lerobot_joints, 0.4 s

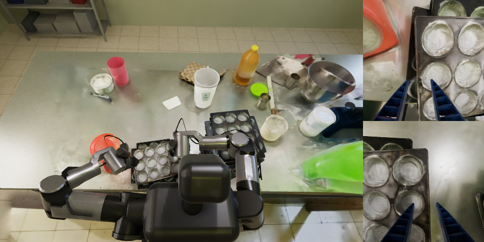R joints -85 -29 77 -98 -64 80 -12, 359 39 104, 23 8 -97, 25 -97 -2, 39. L joints -19 99 -37 -132 70 50 24, 283 310 101, 24 -9 -97, 24 -96 15, 37. Camera -96 49 1243, 52 -2 -85, -1 -100 2
{"right_j1.pos": -84.8, "right_j2.pos": -28.7, "right_j3.pos": 77.2, "right_j4.pos": -98.4, "right_j5.pos": -63.8, "right_j6.pos": 80.2, "right_j7.pos": -12.1, "right_grip.pos": 39, "left_j1.pos": -19.0, "left_j2.pos": 98.5, "left_j3.pos": -37.3, "left_j4.pos": -132.5, "left_j5.pos": 70.1, "left_j6.pos": 50.4, "left_j7.pos": 23.9, "left_grip.pos": 36}

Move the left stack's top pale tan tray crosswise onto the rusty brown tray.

{"right_j1.pos": -84.3, "right_j2.pos": -28.2, "right_j3.pos": 77.8, "right_j4.pos": -98.1, "right_j5.pos": -63.0, "right_j6.pos": 79.6, "right_j7.pos": -11.8, "right_grip.pos": 39, "left_j1.pos": -19.0, "left_j2.pos": 97.3, "left_j3.pos": -37.5, "left_j4.pos": -132.0, "left_j5.pos": 68.2, "left_j6.pos": 50.4, "left_j7.pos": 22.7, "left_grip.pos": 37}
